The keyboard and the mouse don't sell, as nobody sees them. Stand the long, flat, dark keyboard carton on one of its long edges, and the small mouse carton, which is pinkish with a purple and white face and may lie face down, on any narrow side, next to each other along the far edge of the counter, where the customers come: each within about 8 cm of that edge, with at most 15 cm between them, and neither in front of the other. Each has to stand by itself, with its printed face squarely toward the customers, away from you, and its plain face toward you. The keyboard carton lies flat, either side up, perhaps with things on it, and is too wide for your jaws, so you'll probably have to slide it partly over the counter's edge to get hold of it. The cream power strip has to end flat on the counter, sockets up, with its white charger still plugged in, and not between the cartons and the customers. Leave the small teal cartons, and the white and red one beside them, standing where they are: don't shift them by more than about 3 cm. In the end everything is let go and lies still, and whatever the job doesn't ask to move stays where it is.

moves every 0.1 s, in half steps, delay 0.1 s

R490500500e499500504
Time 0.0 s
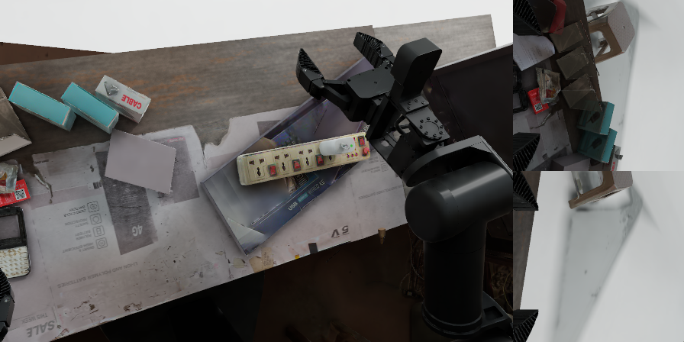C570 R582646309474558577594497535106e621607182 L451646225503559581600502495105e486577103

R459498502499494506500e495502515
R414496501496488511500e492504531
R376492498493484515500e486506548
R341486489491478515500e482504562
R319484476489470514500e479502573
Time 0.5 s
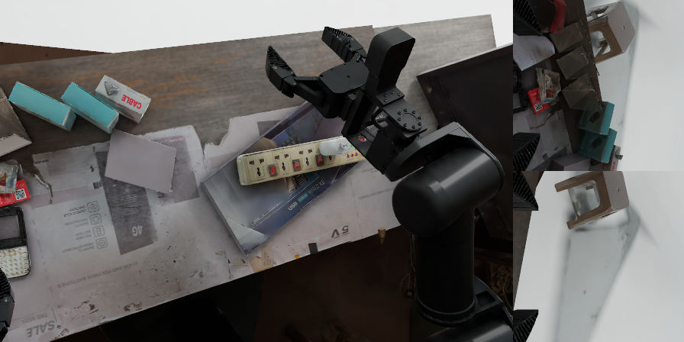C570 R558645308460559570590508544106e619607190 L451646225503559581600502495105e486577103

R307480458487464512500e478498581
R310482438487462506500e475492587
R319486417486458499500e473486593
R340496401487456491500e475478595
R373508391489454484500e475472593
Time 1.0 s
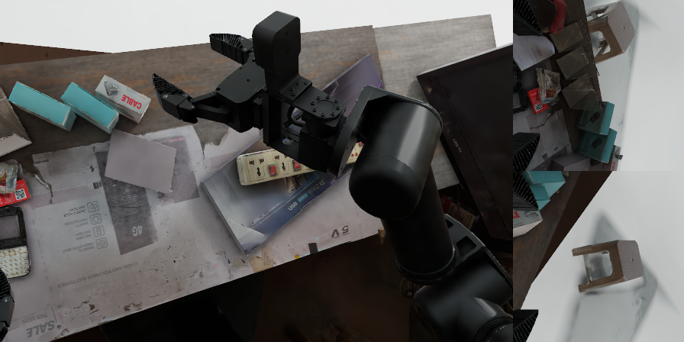C570 R511642289438565544569520569106e613604210 L451646225503559581600502495105e486577103

R408520386490456478500e476466591
R446532393494458470500e479460587
R482542405497460465500e480456582
R511546423499464463500e483454574
R536546444501470464500e487454565
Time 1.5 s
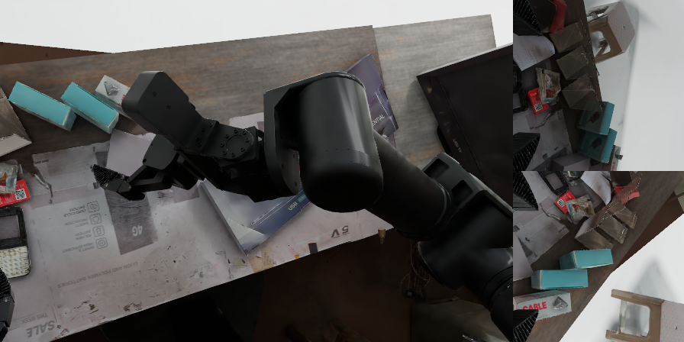C570 R499651260446583515544512589106e607595230 L451646225503559581600502495105e486577103

R550544463503474464500e489456557
R557538479504478468500e491460547
R555528491503484472500e495466538
R545520499504490478500e495474527
R526512503502494488500e497484516
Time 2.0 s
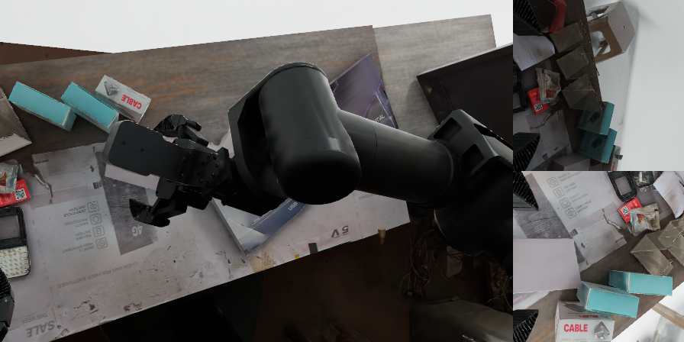C570 R511659254467594509530501595106e605587241 L451646225503559581600502495105e486577103

R512506500e501494506
R506502501
hold
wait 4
R495520503500500500490
R489540506500500500490
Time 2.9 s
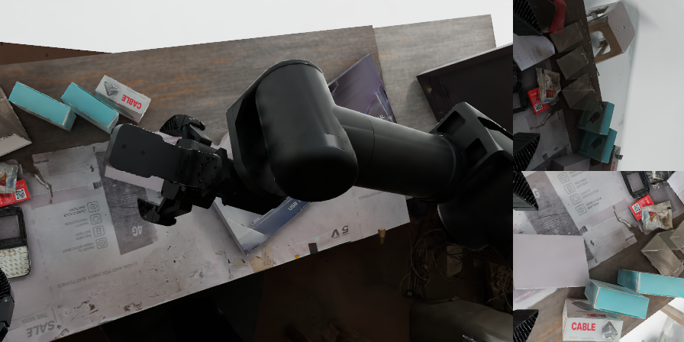C570 R512661254468594509529500596105e604585243 L451646225503559581600502495105e486577103

R485548503500500500492
R484544501e482490509
R485538501e484488509
R491524504
R491518502
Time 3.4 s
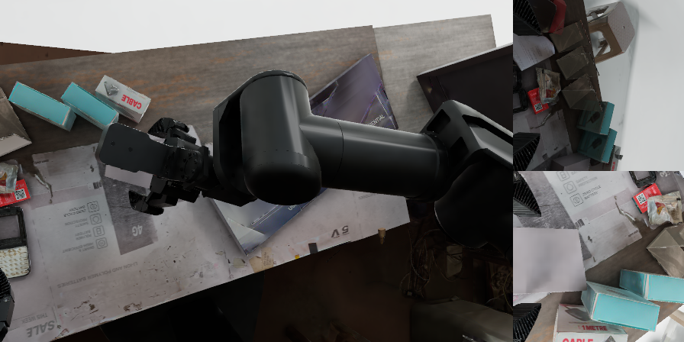C570 R510672255469595509529500596096e602584244 L451646225503559581600502495105e486577103

R490518500
R492518500
R492514498
R492514498
R490514498
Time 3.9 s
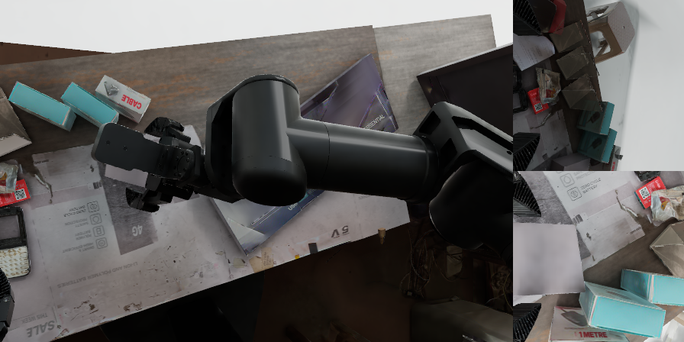C570 R508675256469595509529500596096e600585243 L451646225503559581600502495105e486577103

R492514498
R493510496
R495506497
R495502495
R496500497
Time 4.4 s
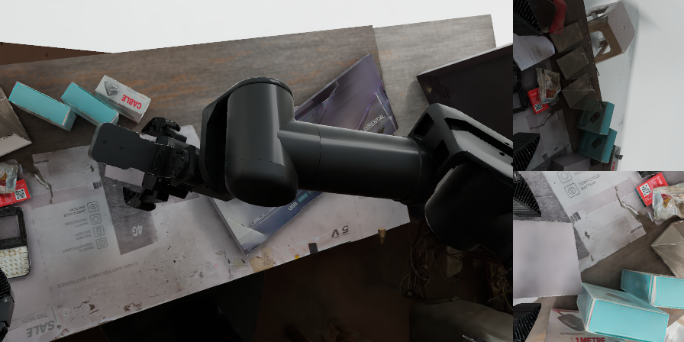C570 R508678256469595509529500596096e598585243 L451646225503559581600502495105e486577103

R496500497
R496500497
R496500497
R496500497
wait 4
R500500500500500500495
R500500500500500500495
R500500500500500500494
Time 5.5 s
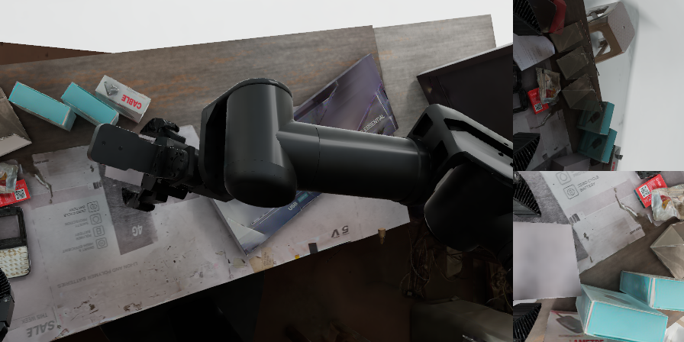C570 R507678256469594509529500596093e598585243 L451646225503559581600502495105e486577103

R500500500500500500494
R500500500500500500494
R500500500500500500494
R500500500500500500494
R500500500500500500494
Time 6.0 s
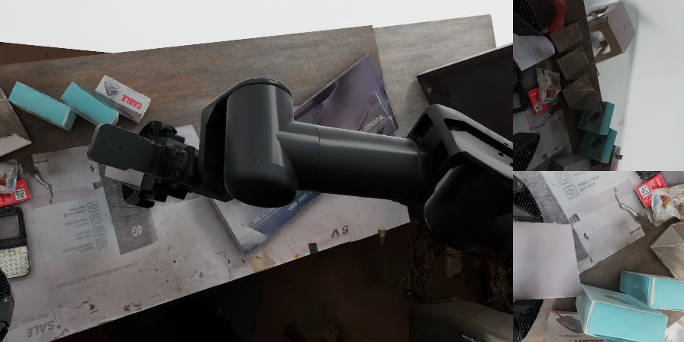C570 R507678256469594509529500596084e598585243 L451646225503559581600502495105e486577103

R500500500500500500494
R500500500500500500494
R500500498500500500494
R500500498500500500495
R500500498500500500495
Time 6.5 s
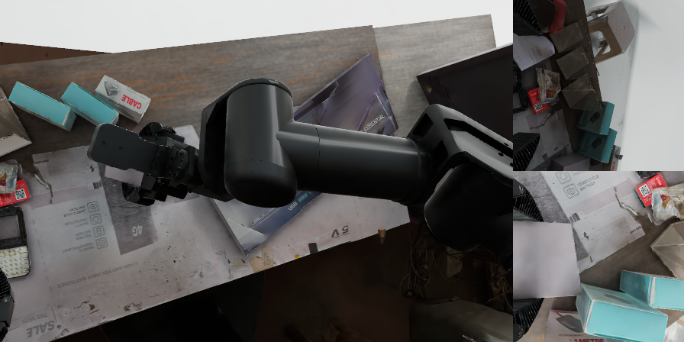C570 R507678256469594510529500596080e600585242 L451646225503559581600502495105e486577103

R509488494502502502507
R520476492503504505500
R532464492510508510500
R538454493515512517500
R539452487516516524500
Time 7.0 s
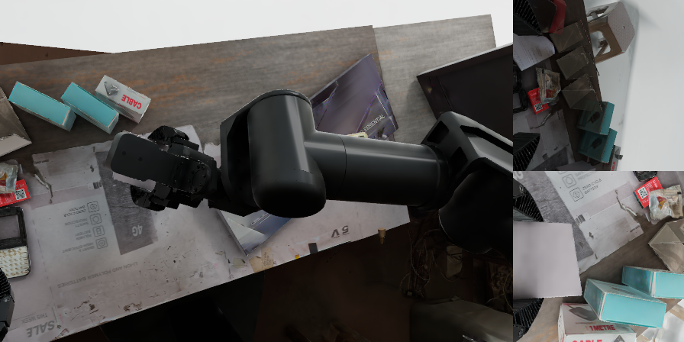C570 R512671254463591518534496594080e611588239 L451646225503559581600502495105e486577103

R540450492520520524500
R540454496520522524500
R537458499519522526500
R538464514520524524500
R541472520518524524500
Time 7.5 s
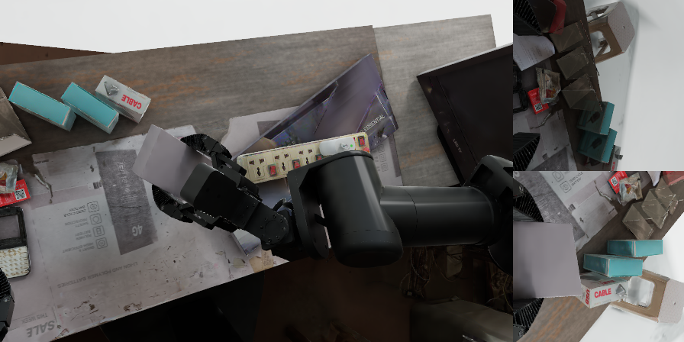C570 R522659256449575543554489583080e633590228 L451646225503559581600502495105e486577103

R537482538516526522500
R539492553515528519500
R530498567513526517500
R526506573509526514500
R521506567508522512500
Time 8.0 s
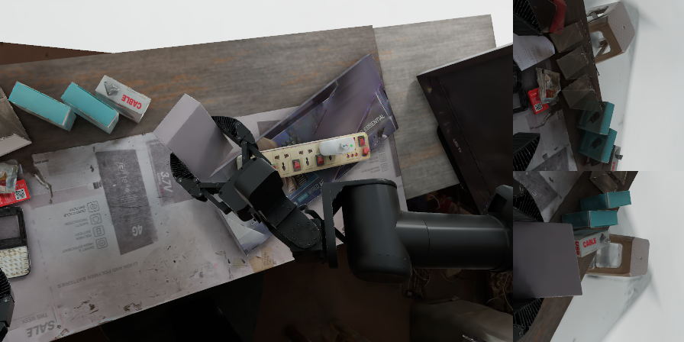C570 R529656270450559563574491567080e641591220 L451646225503559581600502495105e486577103

R515508566508522512500
R510508571508522512500
R510510573506524511500
R507510577508526512500
R505510576510526512500
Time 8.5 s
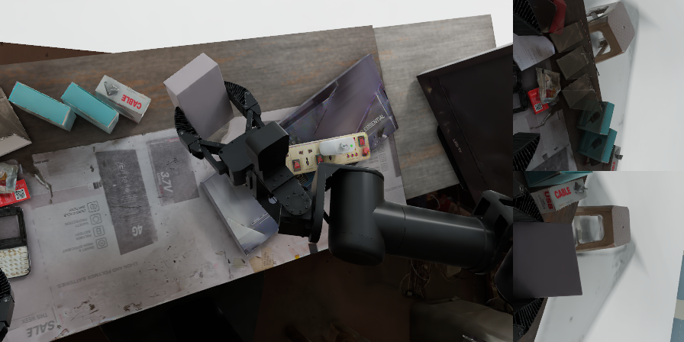C570 R531659287458549576587497550080e635596217 L451646225503559581600502495105e486577103

R504510562506522509500
R502510564508526512500
R496506571511532516500
R494512562511532516500
R495514556511532514500
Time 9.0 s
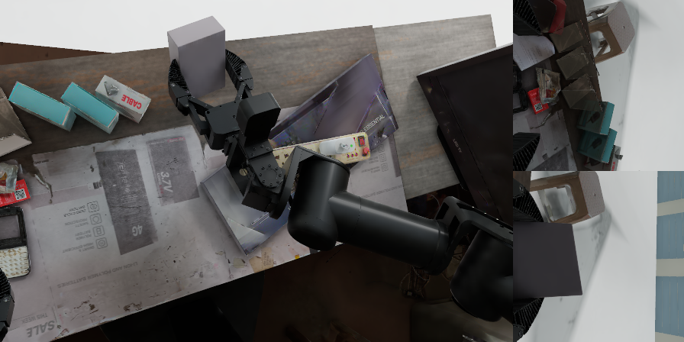C570 R530661304472538588596506528080e620602214 L451646225503559581600502495105e486577103

R496522540508526512500
R497526528506522511500
R502528511505512507500
R501526496
R509520484500498502500
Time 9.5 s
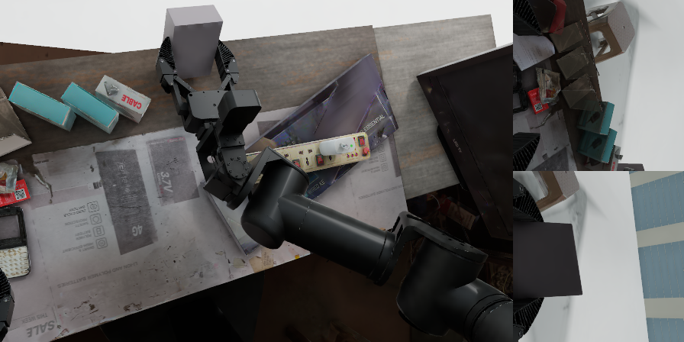C570 R529667309483531593598513514080e604605212 L451646225503559581600502495105e486577103

R507510475499494504500e524500501
R506508479e521498506
R504512478498494498500
R506512479
R507516477498496500500
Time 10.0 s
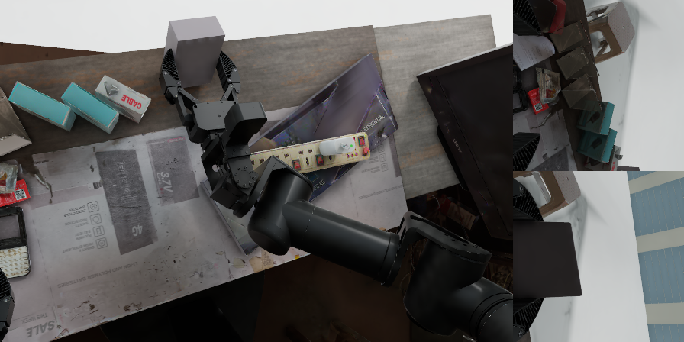C570 R530667305478531593597516518080e607605211 L451646225503559581600502495105e486577103

R505516483
R505518483498496498500
R506520481496496497500
R507522477496494497500e514498503
R507524477496494497500e514498503
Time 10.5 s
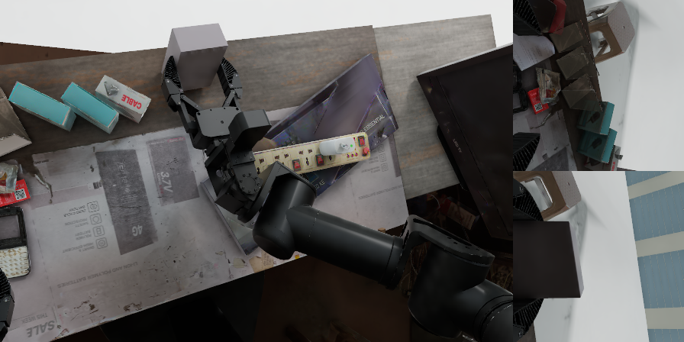C570 R530668302475530592596517520081e609605210 L451646225503559581600502495105e486577103

R506522481497496495500
R504518489
R505516493
R505514493
R505514493
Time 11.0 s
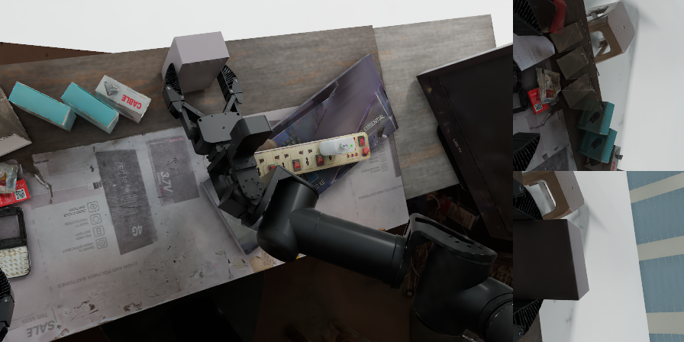C570 R530669300474530592596517522080e610605210 L451646225503559581600502495105e486577103

R505514493
R505514493
R505514495
R505514495
R506514489
R507516483495498497500
R506516479493498496500
R506516479493498496500
R505512485495500497500
R504510491
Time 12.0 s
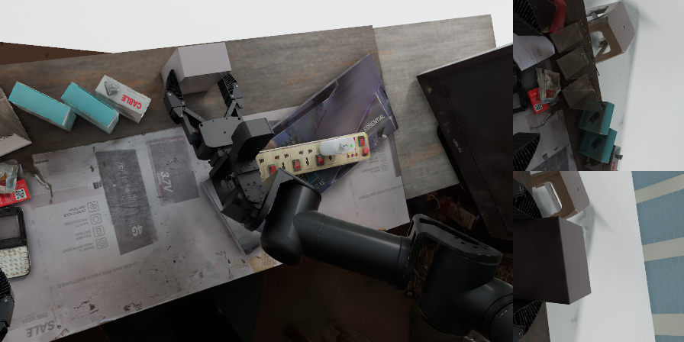C570 R531670297474534590596517522080e612605210 L451646225503559581600502495105e486577103

R505510495
R505510495
R505510495
R505510495
R505510495
R505510495
R505510495498500498515
R503510495498500498515
